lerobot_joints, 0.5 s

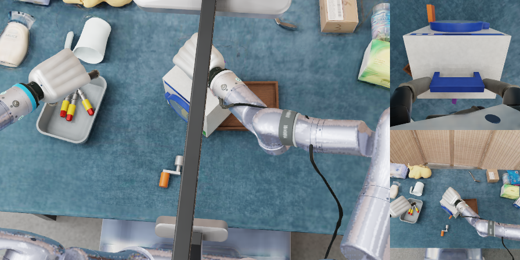R joints 73 -80 36 -101 3 41 -108, 449 17 216, 10 -13 -99, 61 79 -4, 68, tips 1 90 126, -10 148 141, -17 88 82, -34 80 76, -54 84 76. L joints -15 -38 -39 -110 -61 -27 -176, 378 294 247, 13 10 -99, 68 -73 1, 85, tips -7 79 140, 4 155 147, 12 80 78, 30 77 73, 48 81 67. Camera 2 -10 1221, 30 3 -95, 9 -100 0
{"right_j1.pos": 72.6, "right_j2.pos": -79.9, "right_j3.pos": 36.4, "right_j4.pos": -101.2, "right_j5.pos": 2.5, "right_j6.pos": 40.8, "right_j7.pos": -107.9, "right_grip.pos": 71, "right_thumb_x.pos": 0.7, "right_thumb_y.pos": 89.6, "right_thumb_z.pos": 126.1, "right_index_x.pos": -9.8, "right_index_y.pos": 148.1, "right_index_z.pos": 141.2, "right_middle_x.pos": -16.5, "right_middle_y.pos": 87.8, "right_middle_z.pos": 82.0, "right_ring_x.pos": -33.8, "right_ring_y.pos": 79.6, "right_ring_z.pos": 75.5, "right_little_x.pos": -53.7, "right_little_y.pos": 84.2, "right_little_z.pos": 75.6, "left_j1.pos": -15.4, "left_j2.pos": -38.2, "left_j3.pos": -38.9, "left_j4.pos": -109.6, "left_j5.pos": -60.9, "left_j6.pos": -26.7, "left_j7.pos": -176.4, "left_grip.pos": 91, "left_thumb_x.pos": -7.3, "left_thumb_y.pos": 79.3, "left_thumb_z.pos": 140.2, "left_index_x.pos": 4.5, "left_index_y.pos": 154.7, "left_index_z.pos": 147.1, "left_middle_x.pos": 12.3, "left_middle_y.pos": 80.3, "left_middle_z.pos": 77.7, "left_ring_x.pos": 30.5, "left_ring_y.pos": 76.8, "left_ring_z.pos": 72.7, "left_little_x.pos": 47.7, "left_little_y.pos": 81.3, "left_little_z.pos": 66.7}

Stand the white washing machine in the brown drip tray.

{"right_j1.pos": 57.6, "right_j2.pos": -71.0, "right_j3.pos": 42.3, "right_j4.pos": -84.9, "right_j5.pos": -8.8, "right_j6.pos": -11.2, "right_j7.pos": -112.4, "right_grip.pos": 24, "right_thumb_x.pos": 0.7, "right_thumb_y.pos": 89.5, "right_thumb_z.pos": 126.2, "right_index_x.pos": -9.8, "right_index_y.pos": 147.4, "right_index_z.pos": 141.2, "right_middle_x.pos": -16.5, "right_middle_y.pos": 87.8, "right_middle_z.pos": 82.0, "right_ring_x.pos": -33.8, "right_ring_y.pos": 79.6, "right_ring_z.pos": 75.5, "right_little_x.pos": -53.7, "right_little_y.pos": 84.2, "right_little_z.pos": 75.6, "left_j1.pos": -15.4, "left_j2.pos": -38.2, "left_j3.pos": -38.9, "left_j4.pos": -109.6, "left_j5.pos": -60.9, "left_j6.pos": -26.7, "left_j7.pos": -176.4, "left_grip.pos": 97, "left_thumb_x.pos": -7.3, "left_thumb_y.pos": 79.9, "left_thumb_z.pos": 139.9, "left_index_x.pos": 4.6, "left_index_y.pos": 153.9, "left_index_z.pos": 147.3, "left_middle_x.pos": 12.3, "left_middle_y.pos": 80.4, "left_middle_z.pos": 77.6, "left_ring_x.pos": 30.5, "left_ring_y.pos": 76.8, "left_ring_z.pos": 72.7, "left_little_x.pos": 47.7, "left_little_y.pos": 81.3, "left_little_z.pos": 66.6}
